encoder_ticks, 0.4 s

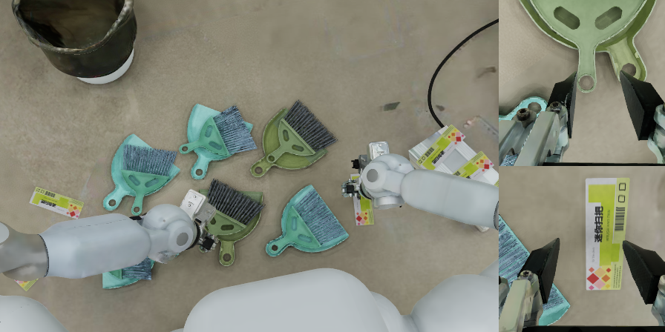R joints -25 35 -58 88 115 -21 41, 328 -308 57, 12 -3 -99, -18 -98 1, 56. L joints 0 -52 89 -99 -99 29 -31, 285 84 96, 6 -19 -98, -67 -73 10, 35. Camera 88 22 1473, 25 -5 -97, -20 -98 0
1767,2444,1388,3051,3360,1804,2513,56,2051,1457,3063,925,917,2379,1698,35

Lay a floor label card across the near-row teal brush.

1767,2447,1334,3009,3295,1817,2440,56,2032,1457,3083,924,907,2366,1703,36
